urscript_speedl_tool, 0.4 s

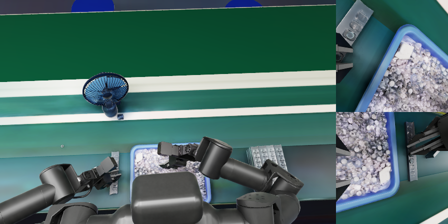R -13 1130 255, -60 80 3, 5 0 100, 37. L -217 1184 205, 46 84 29, 53 0 -85, 17. Camera 1214, 1 92 39, 100 -1 0

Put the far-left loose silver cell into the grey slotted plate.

speedl(in_tool([0.000, 0.000, 0.000, 0.00, 0.00, 0.00]), a=5) # right
rq_move(163) # right
speedl(in_tool([-0.002, -0.017, -0.002, 0.00, 0.00, 0.00]), a=5) # left
rq_move(217) # left
